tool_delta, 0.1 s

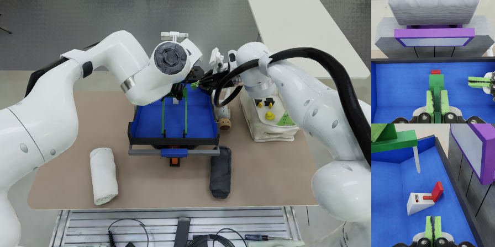R 53 666 624, -84 51 17, 21 2 98, 3. L -23 571 587, 0 76 65, 100 -1 0, 9. Camera 897, 2 83 55, 100 -3 0

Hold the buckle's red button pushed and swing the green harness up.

R500498480495495508512 L510499464500502500491
